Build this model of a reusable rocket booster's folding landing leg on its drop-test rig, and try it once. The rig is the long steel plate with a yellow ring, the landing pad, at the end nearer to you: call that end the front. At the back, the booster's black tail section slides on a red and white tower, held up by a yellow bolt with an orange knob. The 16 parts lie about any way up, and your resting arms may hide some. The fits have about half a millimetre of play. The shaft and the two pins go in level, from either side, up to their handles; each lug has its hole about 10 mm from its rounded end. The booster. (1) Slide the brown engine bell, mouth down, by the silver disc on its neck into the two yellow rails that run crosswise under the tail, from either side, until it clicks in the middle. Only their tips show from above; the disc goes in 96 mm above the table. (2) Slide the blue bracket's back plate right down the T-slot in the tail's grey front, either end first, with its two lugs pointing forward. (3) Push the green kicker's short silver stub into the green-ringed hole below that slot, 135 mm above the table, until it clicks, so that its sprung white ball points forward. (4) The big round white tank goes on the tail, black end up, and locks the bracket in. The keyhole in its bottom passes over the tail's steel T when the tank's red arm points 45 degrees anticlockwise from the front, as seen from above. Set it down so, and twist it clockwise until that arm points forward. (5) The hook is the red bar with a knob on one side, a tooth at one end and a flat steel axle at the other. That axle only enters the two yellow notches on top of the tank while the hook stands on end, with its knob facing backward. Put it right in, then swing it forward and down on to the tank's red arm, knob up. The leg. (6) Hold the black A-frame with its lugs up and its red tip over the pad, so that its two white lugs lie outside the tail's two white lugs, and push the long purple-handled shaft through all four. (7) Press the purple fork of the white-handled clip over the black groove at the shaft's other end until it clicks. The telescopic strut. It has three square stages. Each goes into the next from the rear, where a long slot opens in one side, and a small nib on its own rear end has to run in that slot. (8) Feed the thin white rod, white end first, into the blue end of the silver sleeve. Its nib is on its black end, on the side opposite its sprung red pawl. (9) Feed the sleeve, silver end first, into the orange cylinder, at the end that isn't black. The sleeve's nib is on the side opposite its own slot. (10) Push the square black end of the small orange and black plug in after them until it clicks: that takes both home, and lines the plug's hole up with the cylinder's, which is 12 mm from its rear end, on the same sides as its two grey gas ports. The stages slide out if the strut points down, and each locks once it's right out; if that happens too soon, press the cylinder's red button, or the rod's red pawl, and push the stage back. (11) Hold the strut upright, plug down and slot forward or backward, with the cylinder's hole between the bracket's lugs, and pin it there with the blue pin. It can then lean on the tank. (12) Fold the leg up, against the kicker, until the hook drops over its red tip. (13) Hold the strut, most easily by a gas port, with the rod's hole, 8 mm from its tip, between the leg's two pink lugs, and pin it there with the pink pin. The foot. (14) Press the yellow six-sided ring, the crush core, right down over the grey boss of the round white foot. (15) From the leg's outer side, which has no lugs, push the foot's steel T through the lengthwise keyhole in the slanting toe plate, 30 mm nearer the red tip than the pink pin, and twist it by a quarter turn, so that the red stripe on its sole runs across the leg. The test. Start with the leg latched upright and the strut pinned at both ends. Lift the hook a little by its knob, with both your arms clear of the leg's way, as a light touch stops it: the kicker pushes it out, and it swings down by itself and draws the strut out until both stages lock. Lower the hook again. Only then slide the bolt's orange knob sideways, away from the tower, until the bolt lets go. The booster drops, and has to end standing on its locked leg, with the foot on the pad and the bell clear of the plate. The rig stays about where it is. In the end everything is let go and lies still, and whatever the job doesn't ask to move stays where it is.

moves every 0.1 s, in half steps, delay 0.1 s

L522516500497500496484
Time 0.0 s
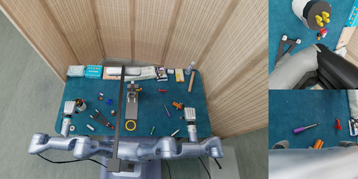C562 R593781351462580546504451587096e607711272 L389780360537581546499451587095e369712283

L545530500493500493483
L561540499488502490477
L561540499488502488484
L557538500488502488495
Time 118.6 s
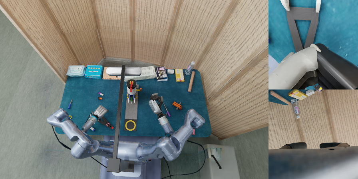C562 R545742366545528585417477551026e591713313 L432813349506600497555499583076e386717319

R554512505486512515500 L473542460504506511500
R554516505484512515500 L483520483503502506500
R562522507481514518500 L495506497
R554518505486512513500
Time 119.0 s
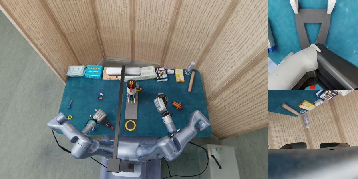C562 R556745367547543577425473560026e596708308 L428819344500600499558500581076e385723315

R554520505486512515500
R562524505483516519500
R552516505488514510500
R547518504486514515500
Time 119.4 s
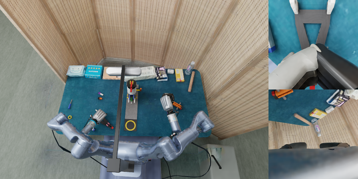C562 R567750368548557567434472570026e597702305 L428819344500600499558500581076e385723315

R558526506482518524500
R543516505490512514500
R537516504490512514500
R545524504486518523500
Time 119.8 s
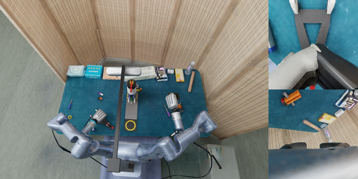C562 R576754369545569557445471578026e598697303 L428819344500600499558500581076e385723315

R554528505484524523500
R543530505486522525500
R533532504486522527500
R531532505488524526500
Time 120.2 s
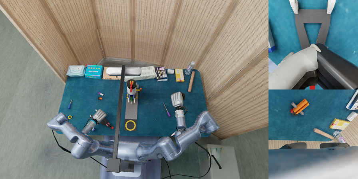C562 R586760370538582542464471589026e598693302 L428819344500600499558500581076e385723315

R523534502488524526500
R518536501488524526500
R510538498490524526500
R505540495492526526500
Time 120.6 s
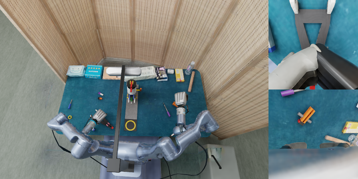C562 R591767370528591529486474595026e597692303 L428819344500600499558500581076e385723315

R497544492493528528500
R492542491495528527500
R487542486497528527500
R485542482496528525500
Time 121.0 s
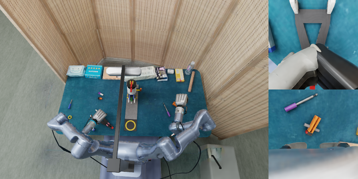C562 R591777368513597520513478597026e597699306 L428819344500600499558500581076e385723315

R484540478496528525500
R482538477498530525500
R481540475500532524500
R483542471500532522500
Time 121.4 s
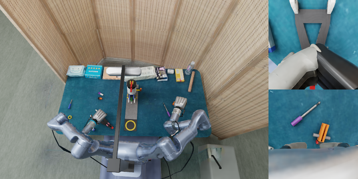C562 R587785363499598518537484592026e595709308 L428819344500600499558500581076e385723315

R485544474501532520500
R486546478504532522500
R486552480503534520500
R487554484503534518500
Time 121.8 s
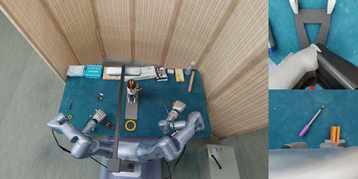C562 R584793359490597521556488582026e593720309 L428819344500600499558500581076e385723315

R485556486505534517500
R488558488505534517500
R488558488507534517500
R490554488507532515500
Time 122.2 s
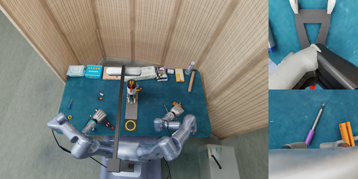C562 R582805357484595528576494565026e587733309 L428819344500600499558500581076e385723315

R494534491503520508500
R495528493503518506500
R495528495505522507500
R495530493505520507500
